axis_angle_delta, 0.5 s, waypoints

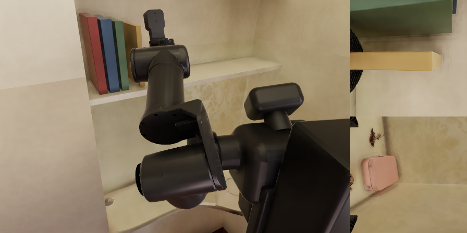R 262 -225 192, 95 13 -28, 13 -99 -2, 105. L 305 391 711, 92 33 -20, 33 -94 0, 18. Camera -509 377 914, 87 -12 -48, -14 -99 0

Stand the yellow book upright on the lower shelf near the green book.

left position: -0.1 0.0 -0.2; rotation: 0.25 -0.37 0.89 0.1; gripper: 3.4
